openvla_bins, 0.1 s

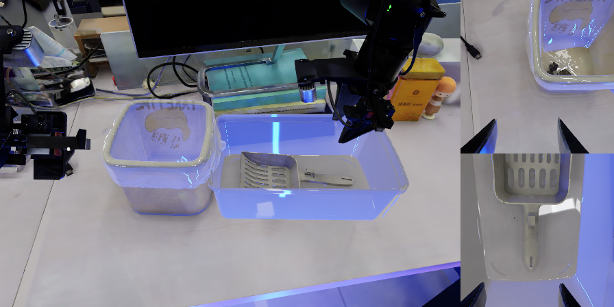R 174 -45 475, -17 67 73, 5 -73 68, 46. L -206 -5 339, 4 3 100, 100 2 -4, 45. Camera 473, -2 -70 -71

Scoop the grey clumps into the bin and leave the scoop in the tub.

128 128 128 128 128 128 135 128 128 128 128 128 128 130
